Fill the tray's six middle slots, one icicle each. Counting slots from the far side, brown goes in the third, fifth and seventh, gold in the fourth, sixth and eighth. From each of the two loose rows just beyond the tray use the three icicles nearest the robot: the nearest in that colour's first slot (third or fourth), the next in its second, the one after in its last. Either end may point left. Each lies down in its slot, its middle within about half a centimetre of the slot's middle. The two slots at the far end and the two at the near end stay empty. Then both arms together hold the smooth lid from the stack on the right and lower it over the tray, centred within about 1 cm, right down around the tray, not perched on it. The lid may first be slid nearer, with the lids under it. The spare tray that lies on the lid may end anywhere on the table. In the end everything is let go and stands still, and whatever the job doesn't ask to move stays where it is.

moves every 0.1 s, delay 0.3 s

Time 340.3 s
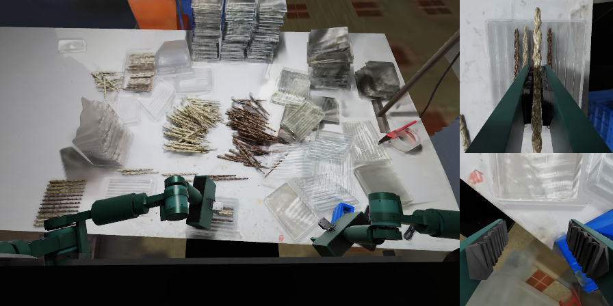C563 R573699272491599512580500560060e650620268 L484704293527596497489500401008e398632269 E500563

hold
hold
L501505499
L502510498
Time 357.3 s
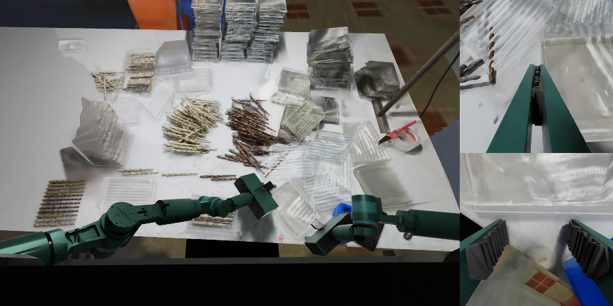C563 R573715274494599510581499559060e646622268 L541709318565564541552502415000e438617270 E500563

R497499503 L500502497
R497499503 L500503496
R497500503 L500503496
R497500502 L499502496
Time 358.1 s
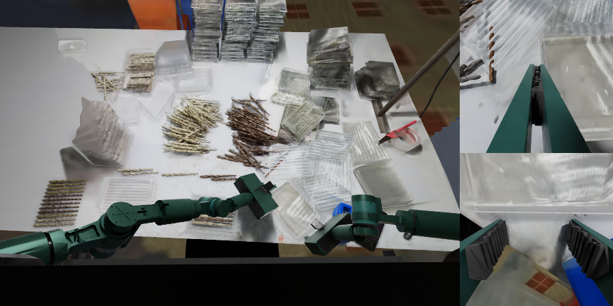C563 R573715274494599510581499559060e646622268 L540709318565564541552502415000e438617270 E500563

R497500502 L500502497
R497500503 L500502496
R497499503 L500503496
R498499503 L500503496
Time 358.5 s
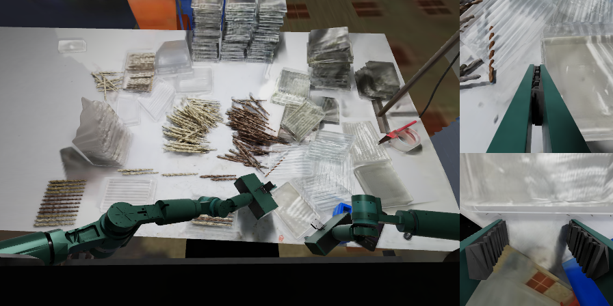C563 R573715274494599510581499559060e646622268 L541709318565564541552502415000e438617270 E500563

R497500503 L500502496
R497500503 L500502496
R497499503 L500503496
R497499502 L500503497
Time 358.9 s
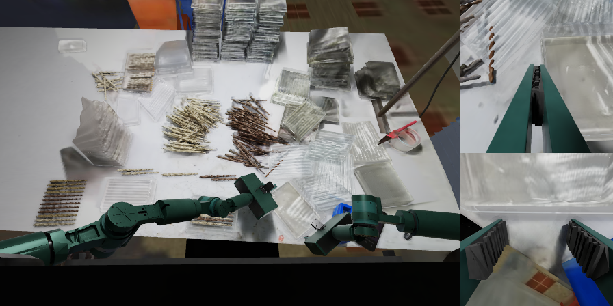C563 R573715274494599510581499559060e646622268 L541709318565564541552502415000e438617270 E500563

R497500502 L500503496
R497500503 L500502496
R497499503 L500502496
R497499502 L499503496
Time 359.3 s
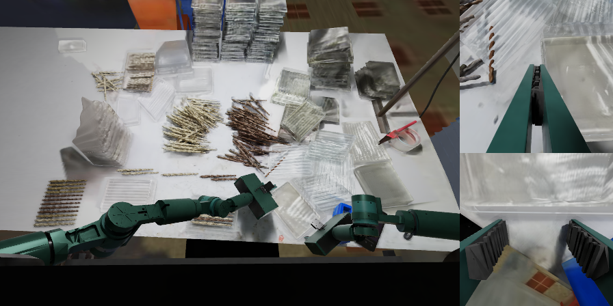C563 R573715274494599510581499559060e646622268 L541709318565564541552502415000e438617270 E500563

R497500503 L499503496
R497500503 L500502496
R493497500 L497500493
R490495497 L493498491
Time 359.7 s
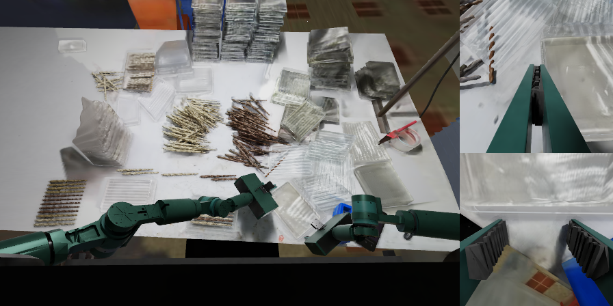C563 R573715274494599510581499559060e646622268 L541709318565564541552502415000e437618271 E500563

R487491495 L489494490497499500500
R486488494 L488491489
R485484493 L486487489e471506522
R485481493 L487483489e473503523
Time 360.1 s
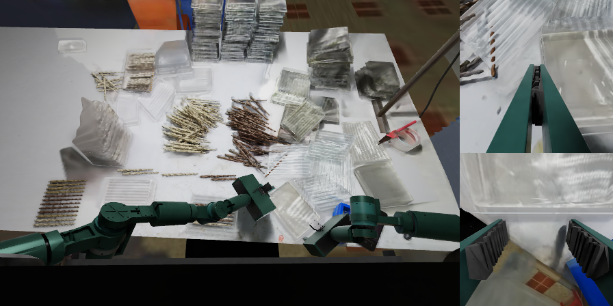C563 R570713272493599510580499560060e644624267 L537708316564566540551503414000e430621273 E500563

R490489497 L492491494
R496497501 L499498498
R498500502 L501500498
R498500502 L501500498
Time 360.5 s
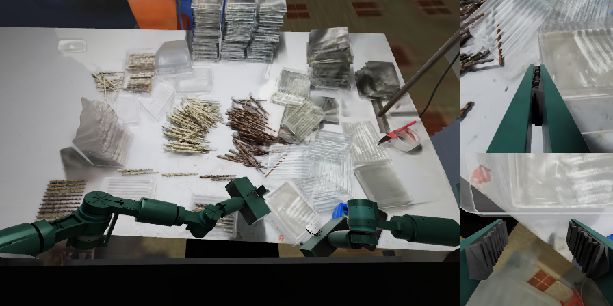C563 R565706269493599510580499560060e641625266 L532703312563567540552502414000e421623279 E500563

R498500502 L502500498
R498500503 L502500497
R499500503 L501499497
R499500502 L501500498
R498500502 L502500498
R498500502 L502500498
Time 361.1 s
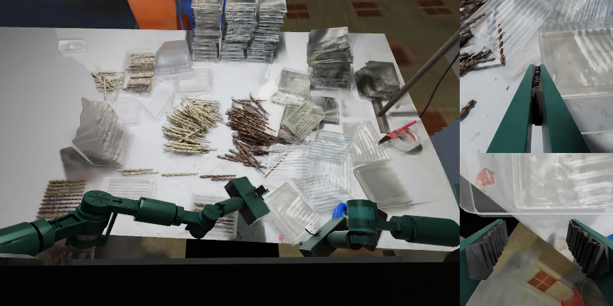C563 R565706269493599511580499560060e640626266 L532703312563567540552502415000e420623279 E500563

R498500502 L502500497
R482498504501494501500 L478498492499495499500
R466497505501489501500 L455497488499489499500
R459496508501487501500 L446499488500487500500
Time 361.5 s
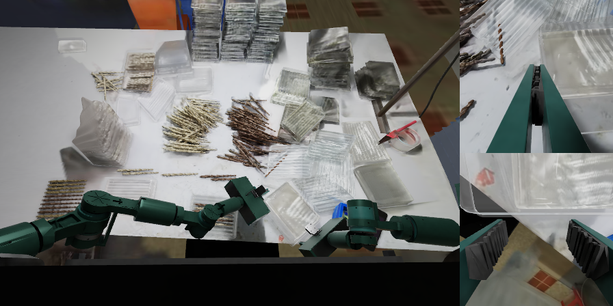C563 R565706269493599511580499560060e638626267 L532703312563567540552502415000e417625279 E500563

R459495510501486501500 L446498487500486500500
R459495511501485501500 L447498487499485500500
R459496512500484501500 L448498486499485500500e464513466
R459496513500484501500 L448499486499485499500e467511462
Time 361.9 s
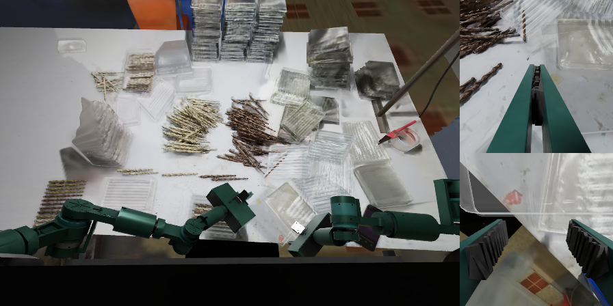C563 R551705271491599510568499574060e627629271 L510701308555566551567502426000e403630273 E500563

R458496514501484502500 L449500484499485499500
R457496514501484502500e465498512 L450499485500485500500
R456497514500484501500e463497511 L451499485500484500500
R455498514500483501500 L452500484500484500500
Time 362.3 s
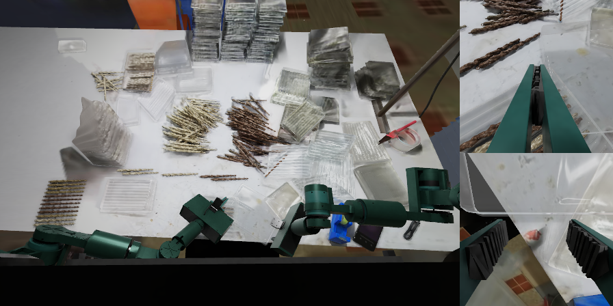C563 R535704277489599507548499588060e612629278 L487701302541566562583501444000e389634260 E500563

R454497515500483502500 L453500484499484499500
R454500515500484502500 L455504484499484499500e484498466
R453504515500484501500 L456507484500484500500e488497466
R472505508500491501500 L477508489500492500500
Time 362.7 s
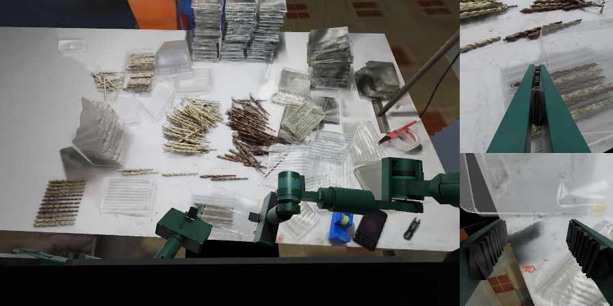C563 R518704283488599504524499597060e597626284 L465700295524567571594502466000e380635247 E500563

R490505502 L497508497
R497504500 L503504499
R497500500 L503501499
R497499500 L503500500
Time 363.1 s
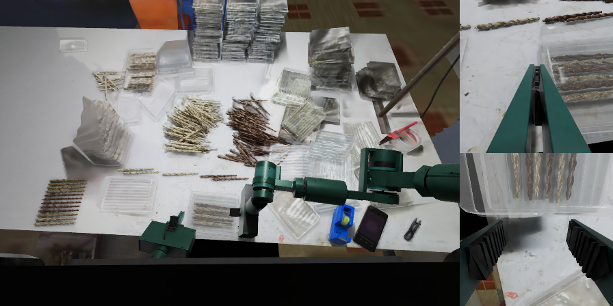C563 R507707287487599502510500599060e586623287 L453704291514567573598502480000e376634239 E500563

R497500501 L503500500
R497499501 L503500499
R497499500 L503499499
R497499500 L503499499
R497499500 L503500499
R498501498501500501500 L503500498
R499502495502501501500 L503500496502501499500
R498504496 L503502496
R497506499 L503505498
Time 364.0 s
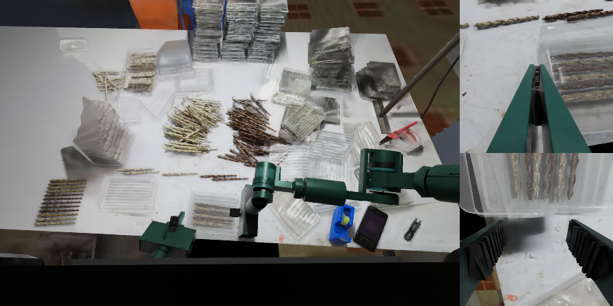C563 R507708287487599502510499599060e586623286 L453704291514567573598503479000e376634239 E500563

R497507500 L503506499
R498507500 L503507500
R498507500 L503508500
R497507500 L503508499
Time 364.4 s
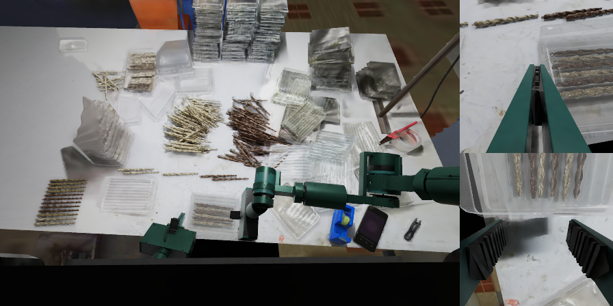C563 R507710286487599504511498599060e586624285 L453706291514565575598503479000e377634239 E500563

R497504500 L503504499
R497501500 L503500499
R497499500 L502500499
R497499500 L502500500
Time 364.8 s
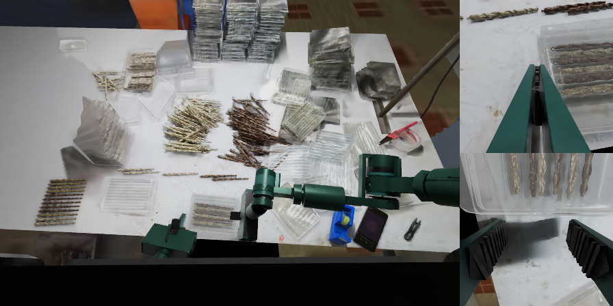C563 R507713286487599504511498599060e586625284 L453708291514565575598503479000e378634239 E500563

R497499500 L503500499
R497500500 L503500499
R497500500 L502500499
R498499500 L502500499
R497499500 L503500500
R497499500 L503500499
R497500500 L503500499
R497503501 L503503500
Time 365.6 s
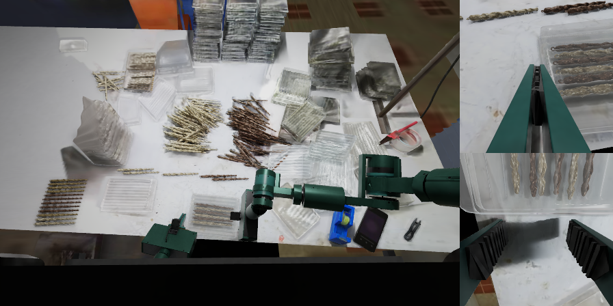C563 R507713286487599504511498599060e586625284 L453708291514565575598503479000e378634239 E500563

R497506501 L502505500
R501504500 L499503499
R504500499 L496502499
R506499499 L494501500
R508500498 L492501500
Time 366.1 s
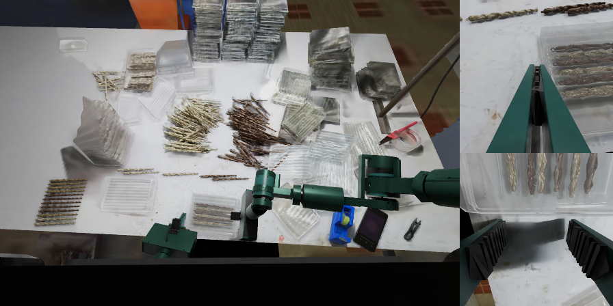C563 R508715286487599504512498599060e586625284 L453709291515564575598502479000e378634239 E500563

R509492499 L491492501
R508483499 L491483501
R510468499500500500520 L489468501500500500540
R514457498500500500520 L486457502500500500540
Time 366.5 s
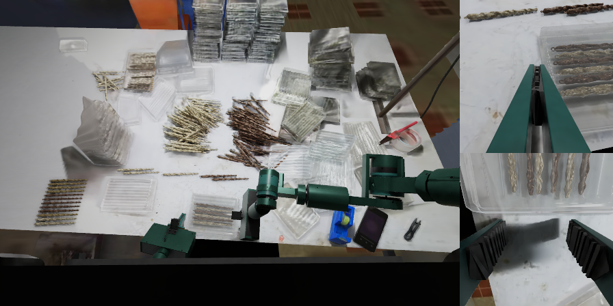C563 R509712286484599504511498599060e589625285 L452707290517565574598499478000e374633239 E500563

R518455499500500500511 L482455502499500500540
R520455499 L479456502499500500540
R517467499e511499505 L482469502500499500540e480492489
R513480499e508501500 L486480501500499500539e486494490
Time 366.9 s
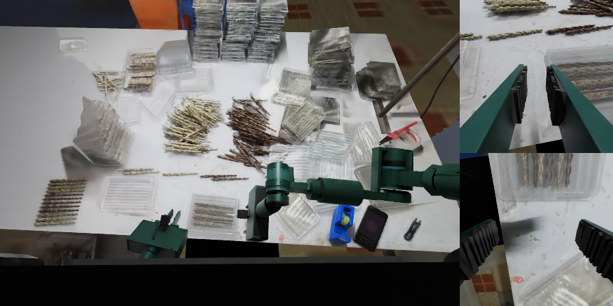C563 R514695284484599503512499599080e595624289 L447690291518565574597499477030e366631238 E500563

R507491501 L493491500500500500528
R502499501 L498499500500500500516
L500500500500500500505
hold
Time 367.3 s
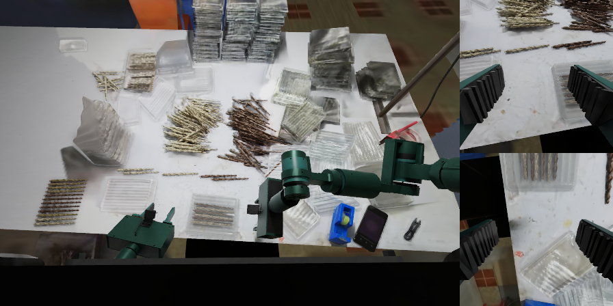C563 R520684285484599504511498599080e599622292 L441680292517565574598499478075e359629235 E500563

hold
hold
hold
hold
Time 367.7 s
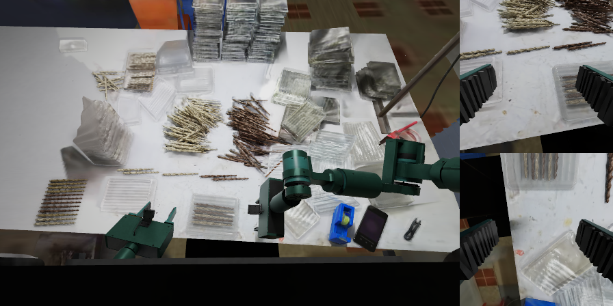C563 R520684285484599504511498599080e599622292 L441680292517565574598499478080e359629235 E500563

hold
hold
hold
hold
